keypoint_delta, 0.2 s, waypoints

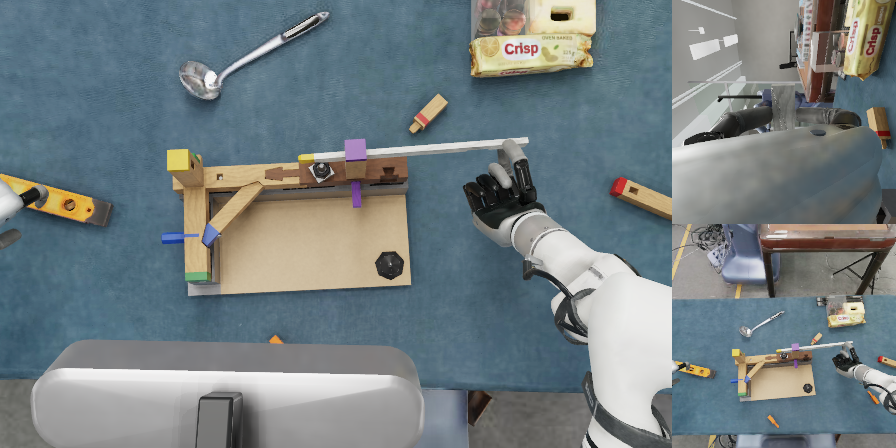R 232 948 255, -4 0 100, 0 100 0, 22, tips 4 99 116, -9 120 146, -17 78 93, -35 75 87, -51 83 81. L -408 922 150, 28 96 -1, 65 -18 74, 40, tips -1 87 124, 19 122 151, 18 81 75, 34 84 74, 51 87 68. Camera 1136, 0 99 15, 100 0 0

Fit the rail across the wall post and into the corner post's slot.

R491503496499523501499480500t500500501m500500500r500500500l500500500 L500500500503499504497500497t500500499i500500500m500500500r500500500l500500500
